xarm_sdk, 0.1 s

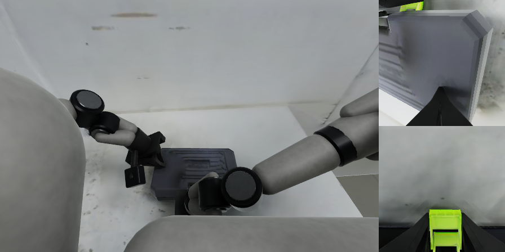R 260 48 18, 23 1 -97, -2 100 1, 35. L 361 142 86, -1 -50 -87, 0 87 -50, 0. Base. Camera 62 60 543, 70 1 -71, 1 -100 -1
right.set_servo_cartesian([259.7, 47.9, 18.3, 179.6, 13.1, -179.2])
right.set_gripper_position(330)
left.set_servo_cartesian([361.3, 141.6, 86.2, -150.2, -0.3, 179.6])
left.set_gripper_position(0)
base.move(0.0, 0.0, 0.0)

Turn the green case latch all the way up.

right.set_servo_cartesian([256.0, 46.8, 23.5, 179.5, 13.0, -179.2])
right.set_gripper_position(289)
left.set_servo_cartesian([362.1, 141.8, 82.0, -150.5, 0.3, 179.7])
